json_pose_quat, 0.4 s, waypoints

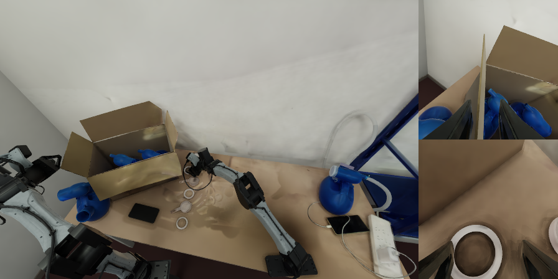R 519 141 19, 33 74 -58, 90 -43 -2, 71. L 322 613 404, 92 17 -36, 32 -86 40, 30. Camera -69 9 880, 69 0 -72, -4 -100 -3
{"right": {"position": [0.519, 0.141, 0.019], "rotation": [0.252, -0.754, -0.473, -0.380], "gripper": 0.071}, "left": {"position": [0.322, 0.613, 0.404], "rotation": [0.074, 0.785, 0.253, 0.561], "gripper": 0.030}}

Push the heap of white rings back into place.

{"right": {"position": [0.524, 0.099, 0.010], "rotation": [0.255, -0.742, -0.508, -0.357], "gripper": 0.072}, "left": {"rotation": [0.074, 0.785, 0.253, 0.560]}}
